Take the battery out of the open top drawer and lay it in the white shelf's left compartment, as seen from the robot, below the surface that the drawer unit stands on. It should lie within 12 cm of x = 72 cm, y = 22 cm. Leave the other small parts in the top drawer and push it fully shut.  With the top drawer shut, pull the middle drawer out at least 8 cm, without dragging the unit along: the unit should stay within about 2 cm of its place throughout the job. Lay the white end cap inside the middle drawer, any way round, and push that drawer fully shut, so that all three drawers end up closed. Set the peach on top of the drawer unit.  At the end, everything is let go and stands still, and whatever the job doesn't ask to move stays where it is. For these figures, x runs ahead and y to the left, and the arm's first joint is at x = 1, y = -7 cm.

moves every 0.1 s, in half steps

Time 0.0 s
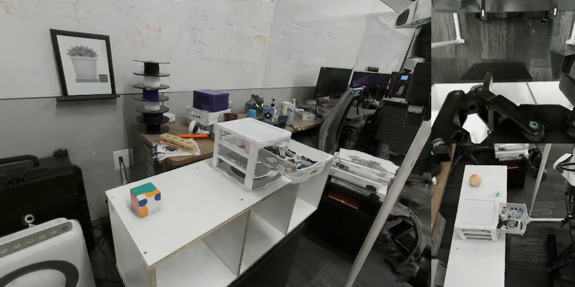C523 R596527341508599492421502439088e664433255

R485510513499484502460
R470522526501468503460
R456532539500454504460
R448538546500448504468
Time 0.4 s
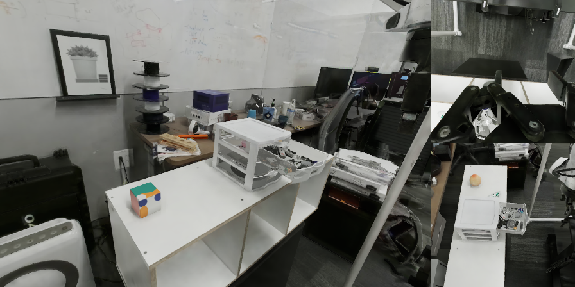C523 R592530343508599493430500428060e663432258

R445538552501446503479
R446534554501444503488
R445530556501444503500
R447528557500442504500
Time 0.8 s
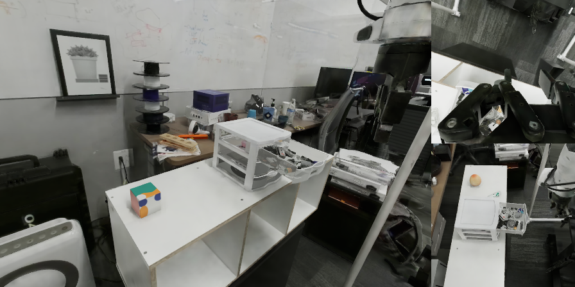C523 R585535348507600495452499412043e657430267

R447528557500442504500
R447530557501442503500
R448530555501444503500
R448530555503444503500
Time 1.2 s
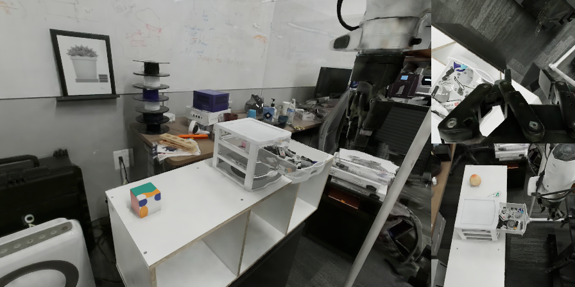C523 R579539353506600496474498403043e652429274

R448530555503444503500
R447530557503442503500
R447530557503442503500
R445530556502442505500
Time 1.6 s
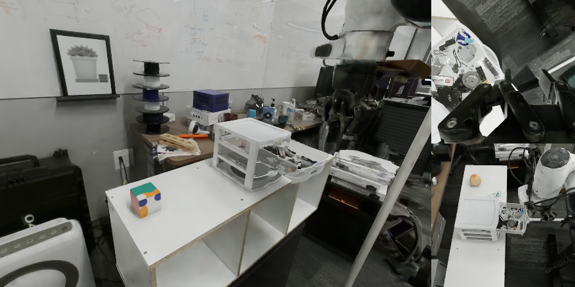C523 R573544359505600498502498400043e646429281

R445530558502444505500
R443530557502444505500
R443530553500446504500
R445526547500452504500
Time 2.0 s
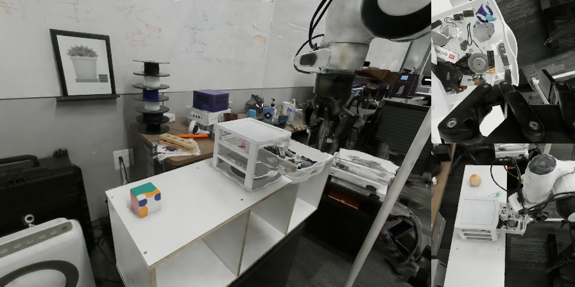C523 R566550366504600500533498405043e638430288

R449524543499460506500
R461514533499474506500
R467510529499478506500
R470506526500480504500
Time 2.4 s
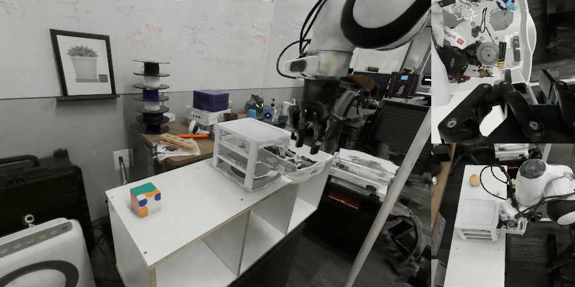C523 R562553369503600499546498411043e633432293

R471504524502482505500
R472504522502484505500
R470506522502484505500
R470506522500484504500
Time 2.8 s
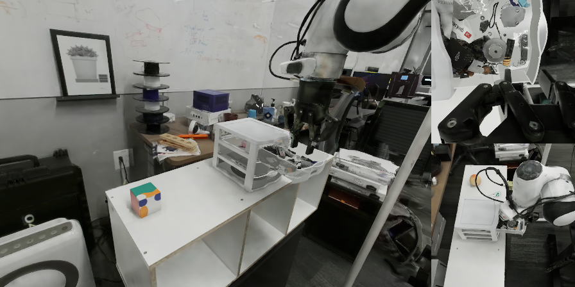C523 R560554371502600500553499415043e631432294

R473506521499484506500
R476504518500488504500
R480500515500492504500
R485498513
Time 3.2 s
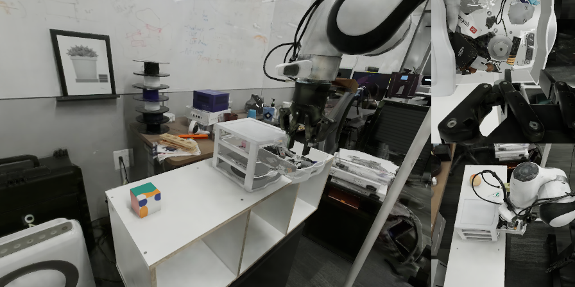C523 R558555372502600499557498418043e629433296

R486496511
R487496509
R487494509
R490496508
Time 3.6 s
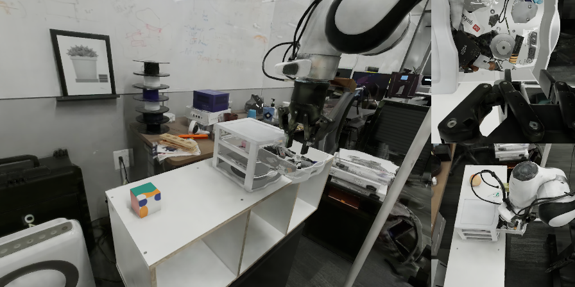C523 R557555373501600500558499419043e629433296

R492498507
R496500505
hold
hold
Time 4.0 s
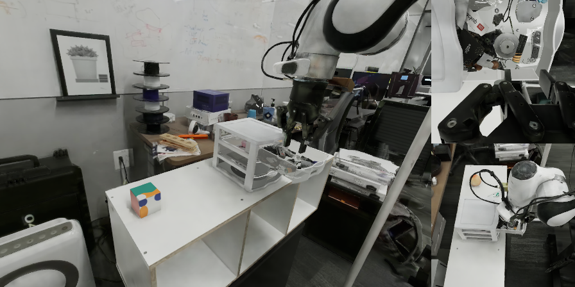C523 R557555374500600500558500419043e629433296

hold
hold
hold
R502524496500494500488
R502546496500486500488
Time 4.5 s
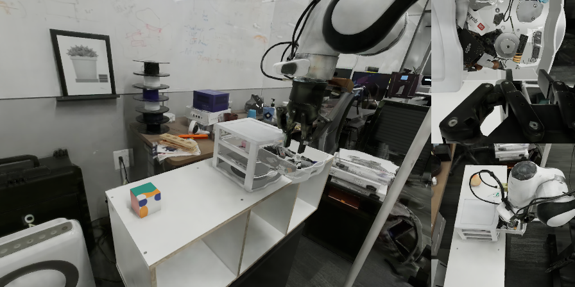C523 R556555374500600500559500419040e628433297

R503546495500488500492
R503554493500492500500
R504552491
R504538491
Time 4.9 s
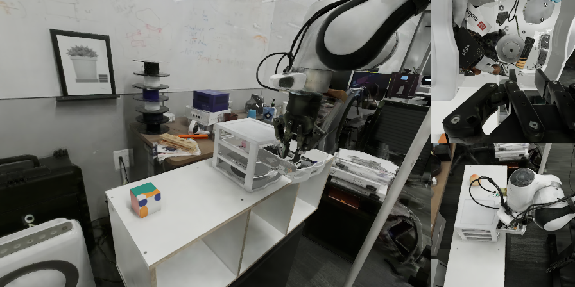C523 R556563374500600500563500422032e625435299

R506536492
R504532491
R504530491
R505526489
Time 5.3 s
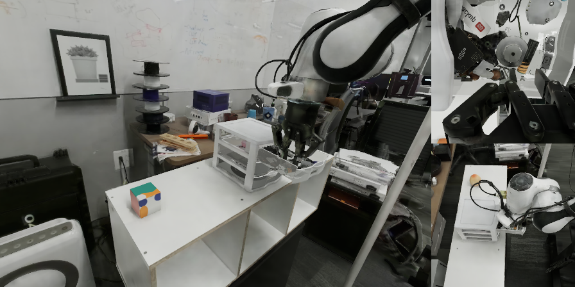C523 R556567374500600500563500422032e623436301

R507524490
R509522491
R510522493
R511522494
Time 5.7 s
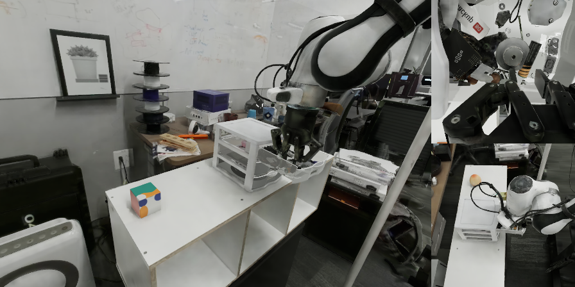C523 R556570374500600500563500422032e622437302

R511518494
R511512494
R511506494
R510502493
